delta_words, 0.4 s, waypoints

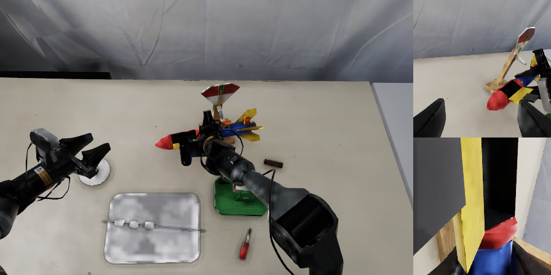R 41 814 457, -9 73 67, -18 -68 71, 36. L -237 691 357, 64 26 73, 77 -33 -55, 60. Camera 926, 4 88 48, 100 -4 0

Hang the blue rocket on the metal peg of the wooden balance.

R left 7 up 13 away 7 tipaway 2 tipleft 2 close 36 L right 0 tipaway 0
